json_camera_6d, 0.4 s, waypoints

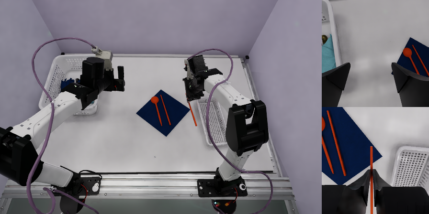R 133 -41 930, -17 12 98, 98 -10 18, 4. L -206 -114 847, 16 -45 88, 99 10 -13, 86. Camera 869, 1 -52 -85
{"right": {"position": [0.133, -0.041, 0.930], "rotation": [-0.120, -0.988, 0.101, 0.978, -0.100, 0.184], "gripper": 0.004}, "left": {"position": [-0.206, -0.114, 0.847], "rotation": [0.028, -0.890, -0.456, 0.987, 0.098, -0.130], "gripper": 0.086}}

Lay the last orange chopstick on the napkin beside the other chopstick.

{"right": {"position": [0.051, -0.068, 0.958], "rotation": [-0.191, -0.980, 0.063, 0.973, -0.180, 0.147], "gripper": 0.000}, "left": {"position": [-0.206, -0.115, 0.847], "rotation": [0.029, -0.889, -0.457, 0.987, 0.098, -0.128], "gripper": 0.086}}
